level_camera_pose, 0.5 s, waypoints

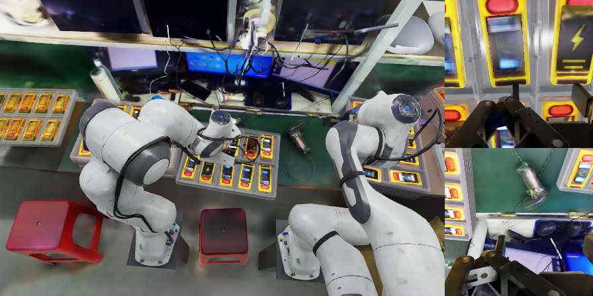R 429 759 498, 3 89 45, -100 0 6, 88. L 6 1068 515, 0 100 3, -98 -1 19, 63. Camera 1152, 2 88 47, 100 -2 0
R607690374503589545400500506088 L501767379500600503402499519063

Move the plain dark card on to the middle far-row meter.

L541770401500600500402500520064
